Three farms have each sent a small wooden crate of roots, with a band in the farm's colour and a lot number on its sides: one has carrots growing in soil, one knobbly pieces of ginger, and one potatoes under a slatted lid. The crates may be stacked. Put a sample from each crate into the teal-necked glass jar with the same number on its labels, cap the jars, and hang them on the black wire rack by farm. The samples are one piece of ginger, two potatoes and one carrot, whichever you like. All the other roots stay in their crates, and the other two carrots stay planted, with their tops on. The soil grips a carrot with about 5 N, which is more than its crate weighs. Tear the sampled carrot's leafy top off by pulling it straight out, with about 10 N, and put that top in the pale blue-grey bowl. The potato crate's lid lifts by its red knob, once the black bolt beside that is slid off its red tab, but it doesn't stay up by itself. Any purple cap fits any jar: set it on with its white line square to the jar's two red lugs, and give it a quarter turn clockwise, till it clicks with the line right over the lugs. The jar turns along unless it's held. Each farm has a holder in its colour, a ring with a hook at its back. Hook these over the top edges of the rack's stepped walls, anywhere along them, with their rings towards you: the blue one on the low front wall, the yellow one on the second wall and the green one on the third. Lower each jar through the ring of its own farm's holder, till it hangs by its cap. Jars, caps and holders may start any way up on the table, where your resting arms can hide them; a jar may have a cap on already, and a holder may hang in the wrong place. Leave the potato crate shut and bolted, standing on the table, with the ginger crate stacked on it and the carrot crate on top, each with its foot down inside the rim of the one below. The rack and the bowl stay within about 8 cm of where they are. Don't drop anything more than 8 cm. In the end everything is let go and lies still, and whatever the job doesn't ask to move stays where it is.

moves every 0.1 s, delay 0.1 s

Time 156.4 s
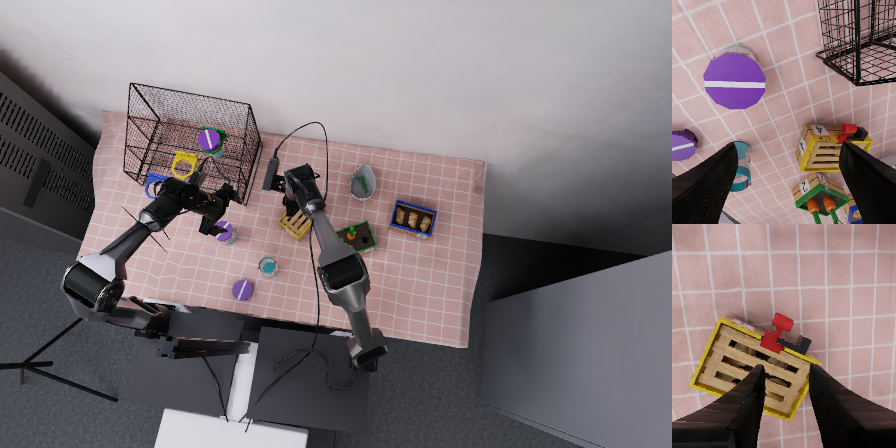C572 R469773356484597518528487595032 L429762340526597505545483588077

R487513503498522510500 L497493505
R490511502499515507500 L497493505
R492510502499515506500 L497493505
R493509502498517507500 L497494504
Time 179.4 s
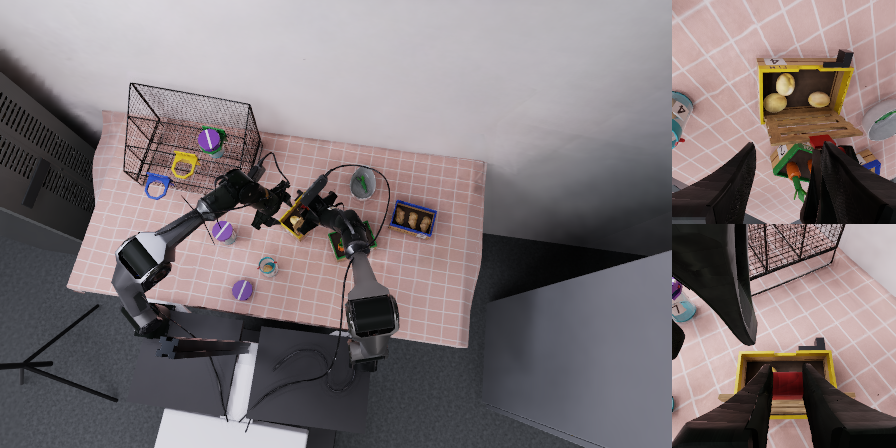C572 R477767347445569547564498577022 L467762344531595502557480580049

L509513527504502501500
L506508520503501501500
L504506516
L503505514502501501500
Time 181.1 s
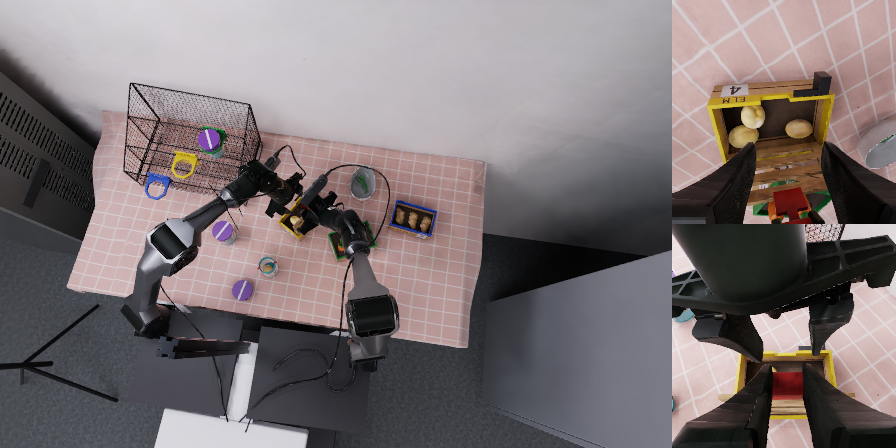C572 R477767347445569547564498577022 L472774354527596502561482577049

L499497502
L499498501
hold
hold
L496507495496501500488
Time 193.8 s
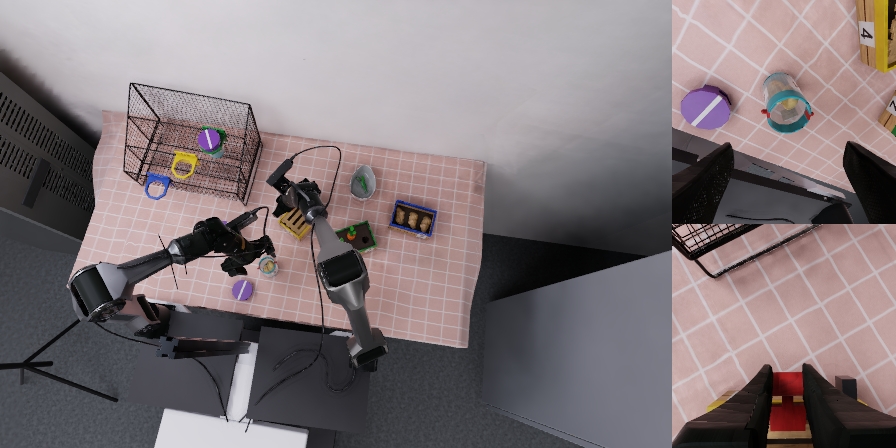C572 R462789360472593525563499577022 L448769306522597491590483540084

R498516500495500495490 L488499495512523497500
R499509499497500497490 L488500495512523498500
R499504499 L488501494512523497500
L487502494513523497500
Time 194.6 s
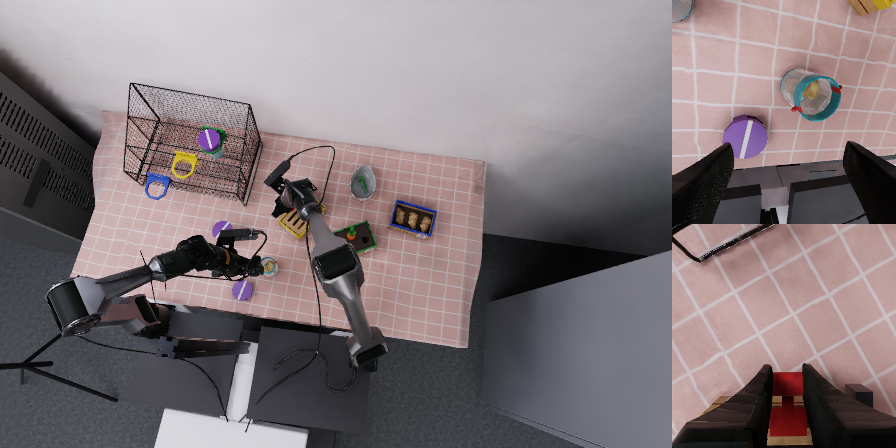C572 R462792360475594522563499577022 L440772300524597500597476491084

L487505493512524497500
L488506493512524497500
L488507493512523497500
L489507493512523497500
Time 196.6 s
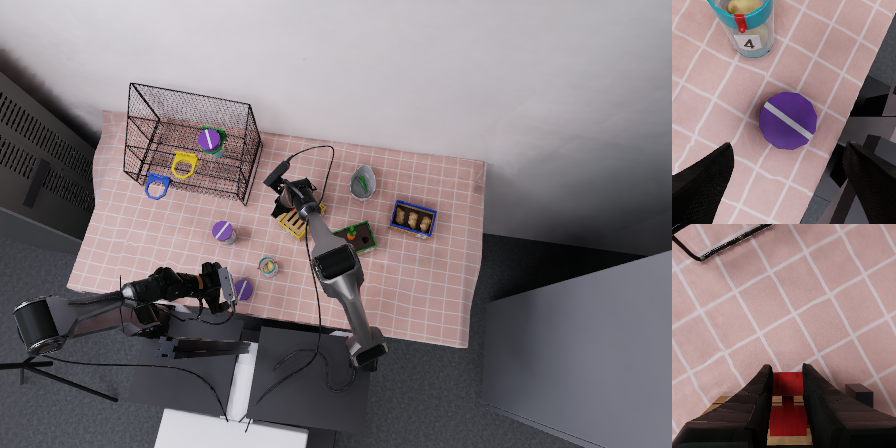C572 R462792360475594522563499578022 L425787289539592510528498404084

L501502502506509498500
L501501502503505499500
L500501502
L499501502
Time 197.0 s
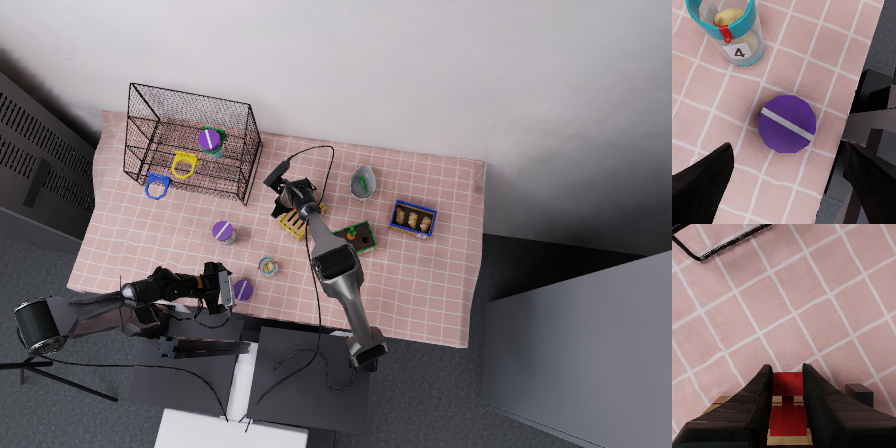C572 R462792360475594522563499578022 L425787289541591510521501402084

L499501502
L499501502
hold
hold
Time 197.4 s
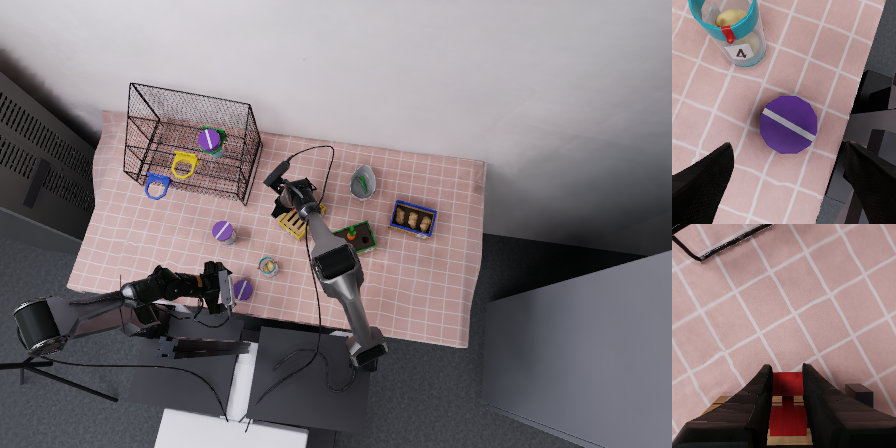C572 R462792360475594522563499578022 L425787289541591510521501402084

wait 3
R501495499500501500535 L507509500
R502492499500501500535 L512515500
R503492499500501500528 L512514500
R503489499501500500508 L510514500
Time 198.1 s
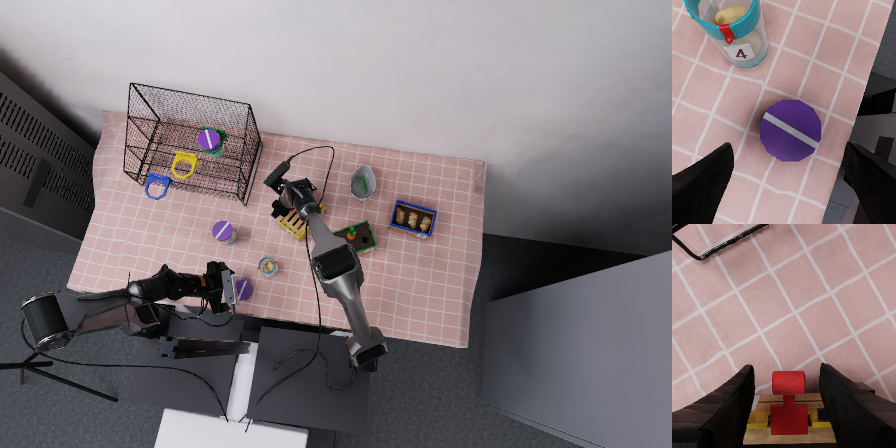C572 R462792359475595521564499577055 L427791290540591510523501403084

R503488500 L509513500
R503488499 L508513500
R503490499 L506510499
R503492499 L505507499
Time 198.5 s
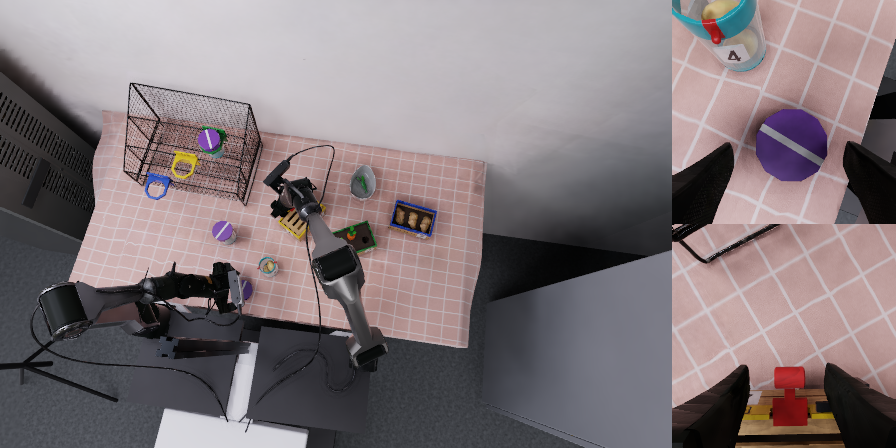C572 R462790359475594522563499577055 L429795291541591511523501403084

R503492499 L504507498
R504491499 L504507498
R504490499 L505508498
R504489499 L505507498
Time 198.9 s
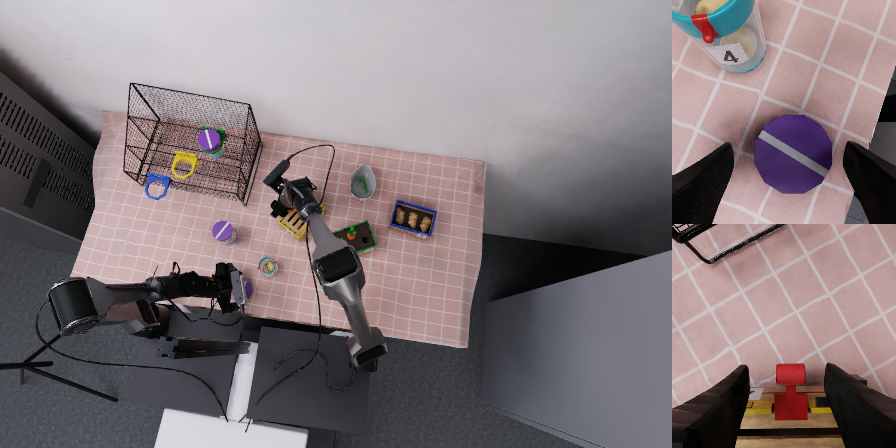C572 R462788358475594521563499578055 L430798291540591511523502403084

R504491500 L504505497
R504493501 L502502497
R504495501 L502500496
R503495502 L501500496
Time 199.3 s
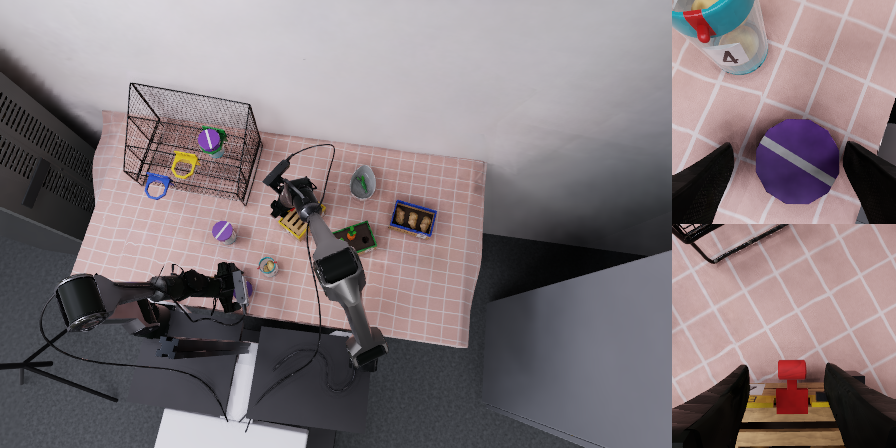C572 R462788358475595521563499578055 L431799292540591512523503403084

R504495502 L501500496
R503495502 L501500496
R503497501 L501499497
L501499498
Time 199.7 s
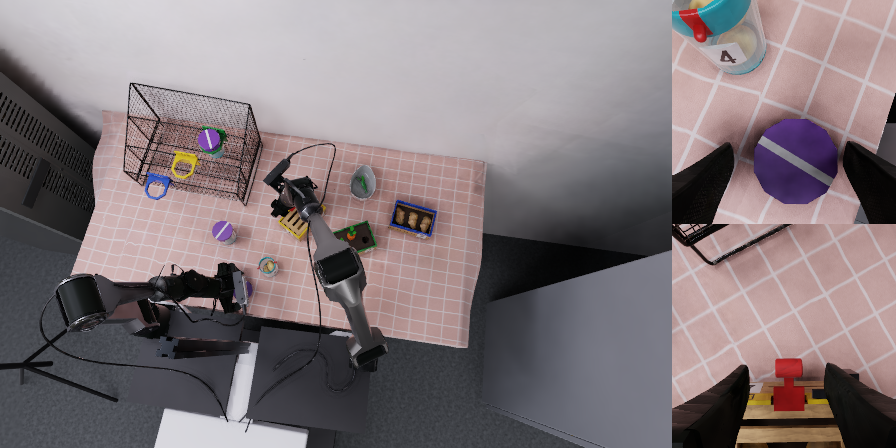C572 R463786358475594522563499577055 L431799291540591512523503403084

L501499498
L501499498
L501499499
hold
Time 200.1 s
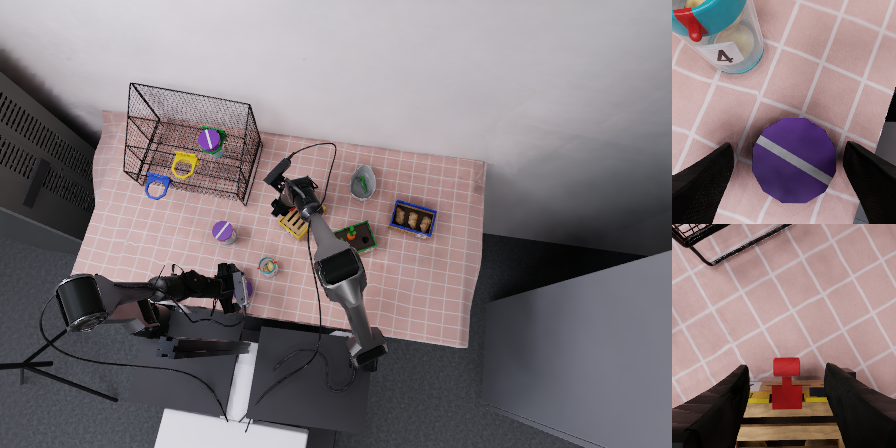C572 R463786359475594522563498577055 L431799291540591512523503403084

hold
hold
hold
hold
R502501502500500500540 L501500501500501500460
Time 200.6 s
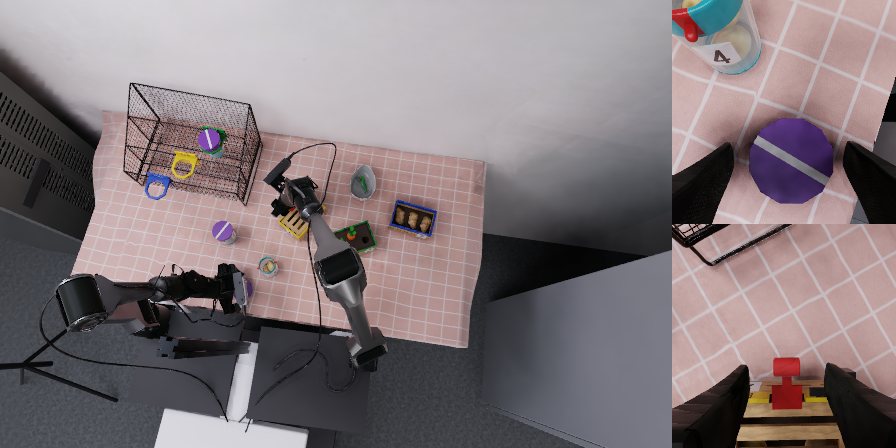C572 R463786359475594522563498577055 L431799290540591511522502403084

R504502504500500500540 L501500500500501500460
R506504506500500500531 L501499500501501500460
R506505508500499500511 L501500501501500500460
R503508508 L501500501501500500460
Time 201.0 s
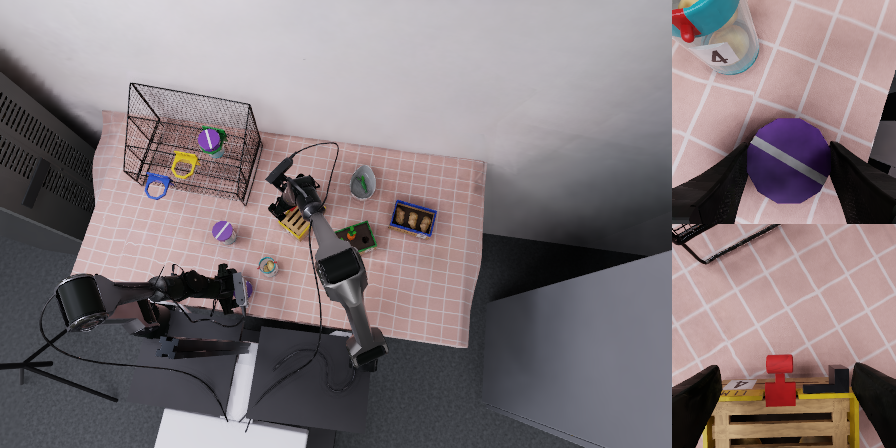C572 R465786360476594523564498577099 L431799290540591511522502402058

R500510507 L500500501501500500460
R497511505
R495511505
R495509505
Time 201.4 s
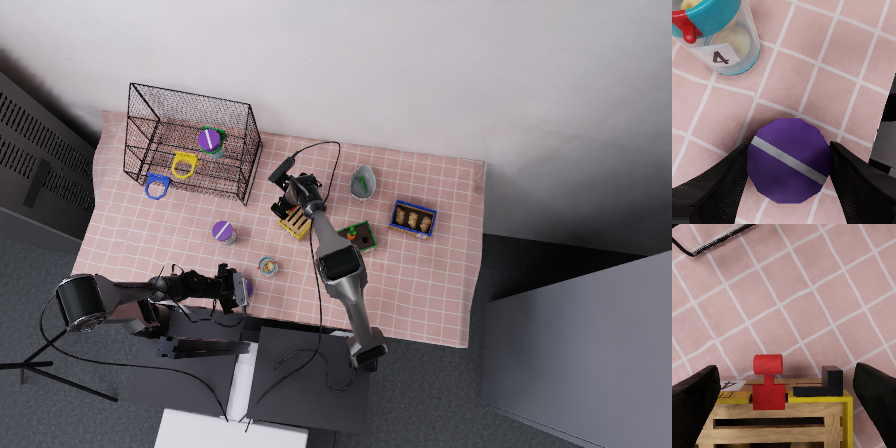C572 R466789361476595521563498578099 L431799290541591511522502402058

R494508506
R493508506
R493507506
R493505506
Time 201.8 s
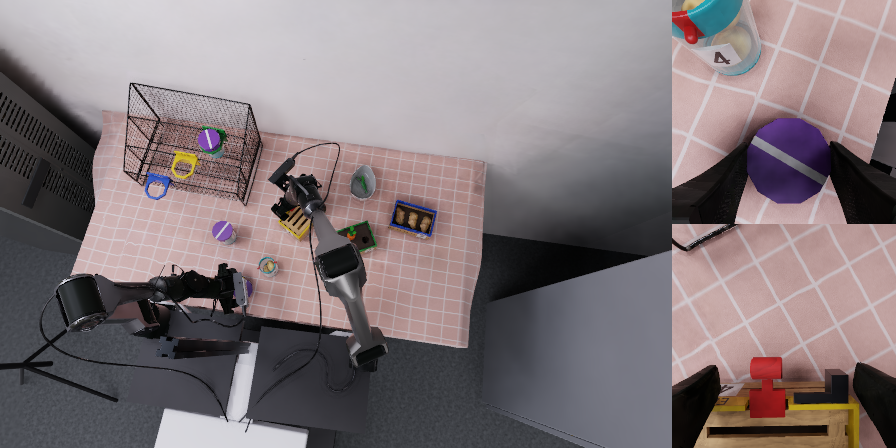C572 R466792361477595521563499577099 L431799291541591511522502402058

R493503505
R493501504
R493501504
R493501504
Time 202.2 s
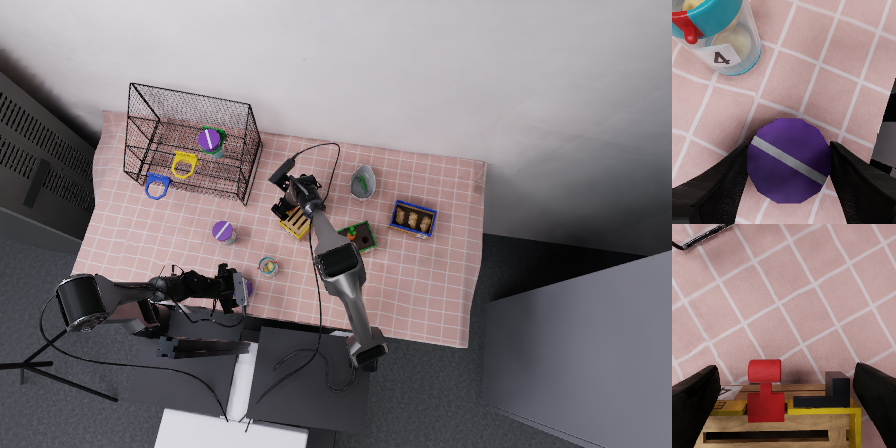C572 R466792361476595521563499577099 L431799291541591511522502402058

R495501504
R497500502
R498500501
hold
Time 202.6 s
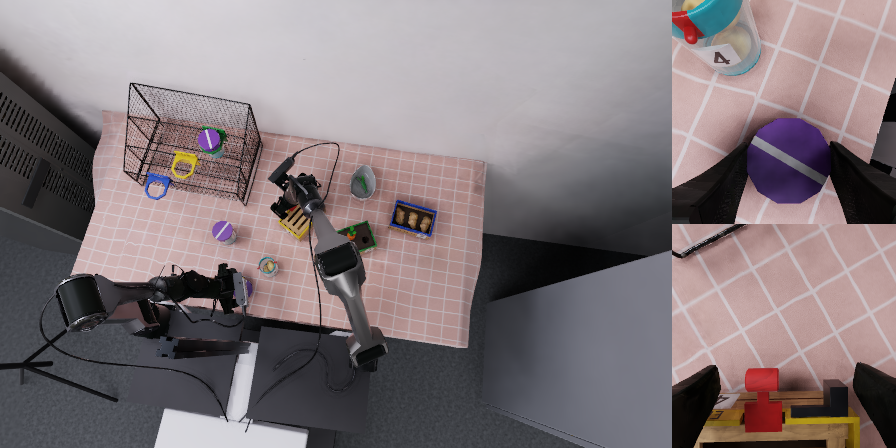C572 R465792362475594522563498577099 L431799291541591511522502402058

hold
hold
R500500500500500499495
R500500500500500499495
R500500499500500499492
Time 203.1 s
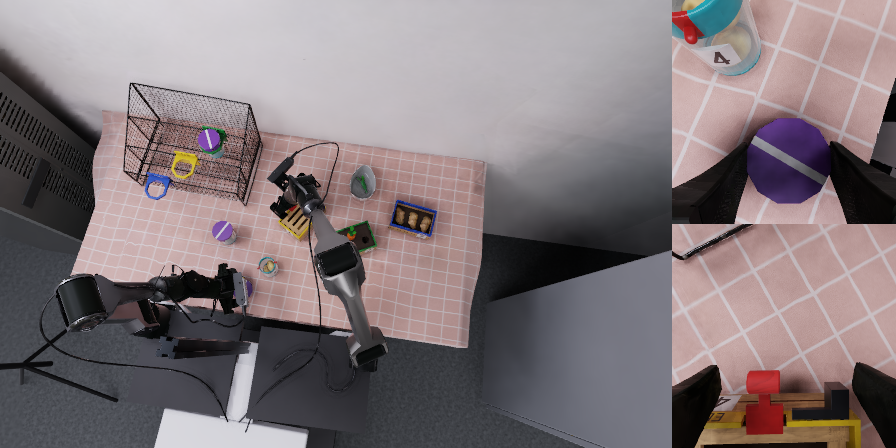C572 R464792363475594522563498578095 L431799291541591511522502402058

R501501499500500499492
R502501499500500499492
R502501499500500500492
R501501499500500500492
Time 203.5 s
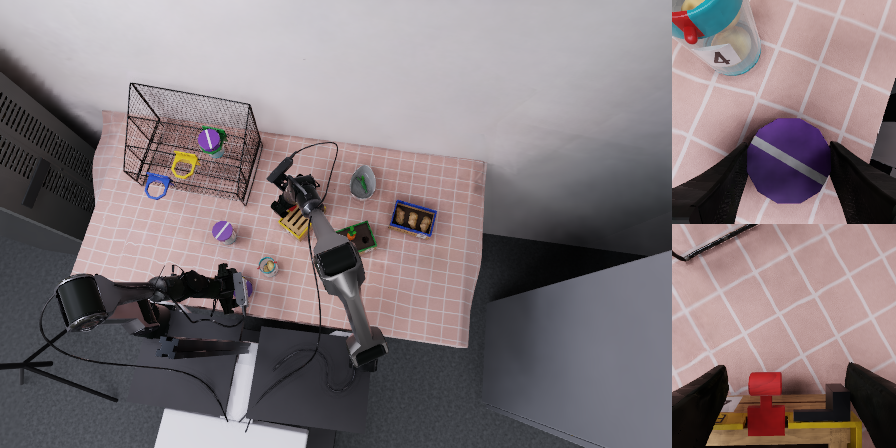C572 R464792363475594522563498578084 L431799291541591511522502402058

R501500499500500500492
R501500499500500500492
R501500499499500500492
R501500499499500500492
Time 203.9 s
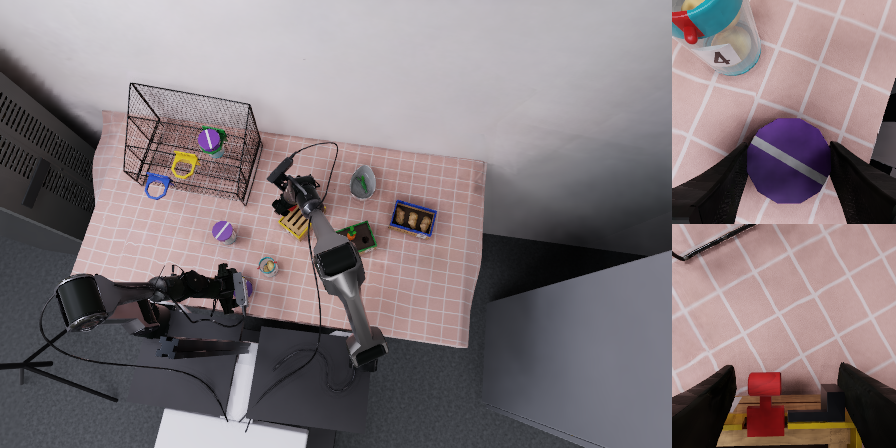C572 R464792363475594523563498578071 L431799291541591511522502402058

R500500499500500500492
R500500499500500500492
R500500499500500500492
R500499500500500500492
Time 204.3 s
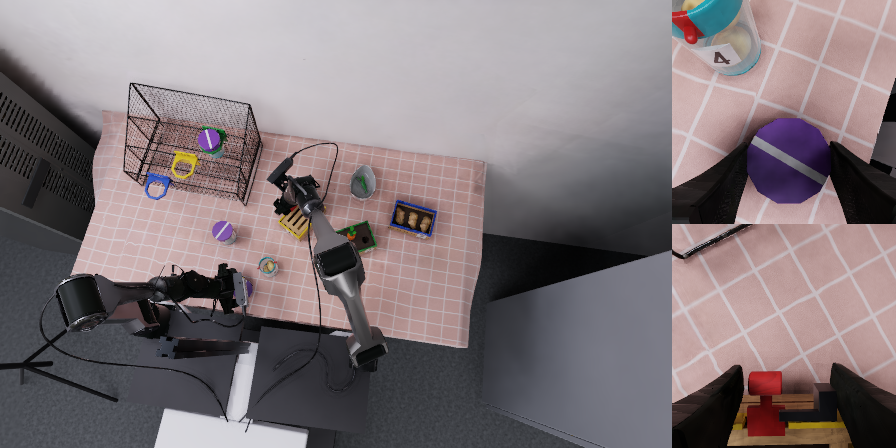C572 R464793362476594522563498578061 L431799291541591511522502402058

R500499500500500500492
R500499500500500500492
R500499500500500500492
R500499500500500500492
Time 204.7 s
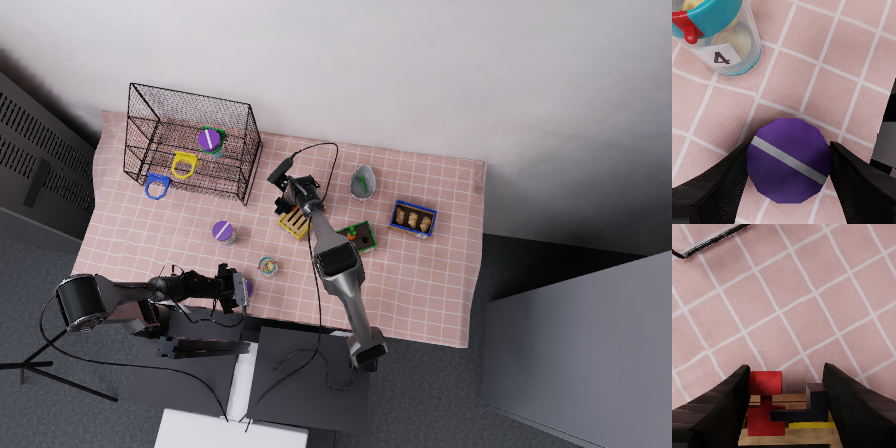C572 R464793362476594522563498578051 L431799291541591511522502402058

R500499500500500500492
R500499500500500500495
R500499500500500500495
R500499500500500500506
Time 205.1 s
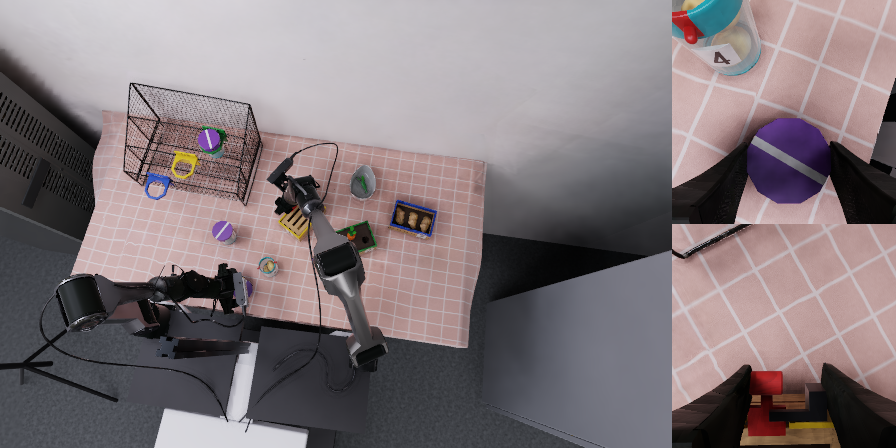C572 R464793362476594522563498578050 L431799291541591511522502402058

hold
hold
hold
R500499500500500500527
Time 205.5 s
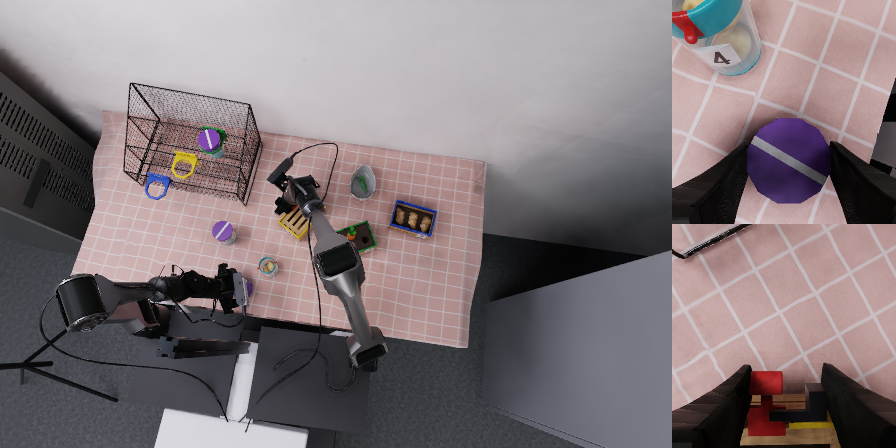C572 R464793362476594522563498578055 L431799291541591511522502402058

R500498500500500500527
R500498500500500500516
hold
R505483497 L504488501499501498490
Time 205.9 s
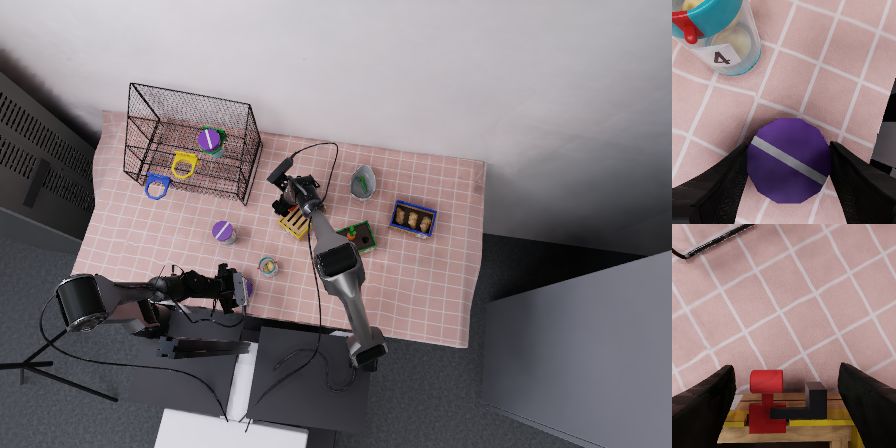C572 R464792362475594522563498578076 L431799291541591511522502402058

R505484497 L504482502
R509471495 L509466504499501496490
R516460494502502499500 L517450513500504495490
R523448493504503498500 L523439520502506495490
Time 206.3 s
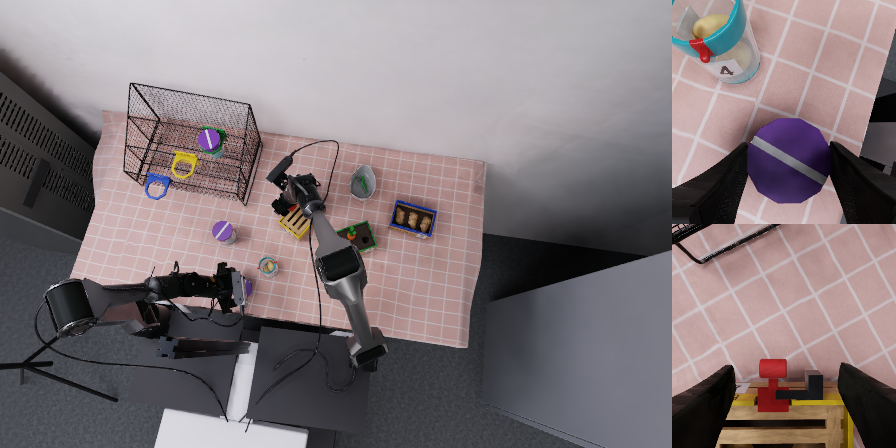C572 R466783360475594523562498578076 L433791291544589509519501402059

R533452496510506495500 L517441526504507498490
R540463498514509493500 L511445529506505501490
R543480500517510492500 L503455528506503503490
R542489505520510492500 L499461526506501503490
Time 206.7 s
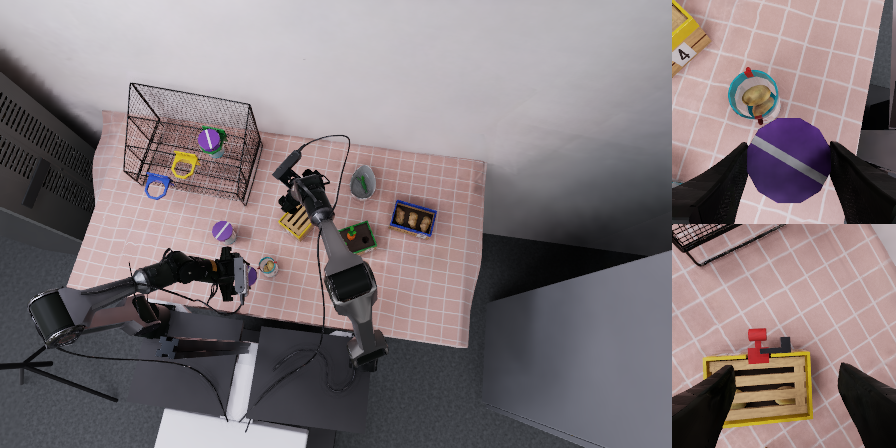C572 R476768358483592536567484573076 L438774299545589509511505401059

R538497504522507494500 L497470521506500503490
R534501503524505496500 L497476517505499502490
R523509494523500501500 L499484512503499501490
R512514486523495505500 L500489508
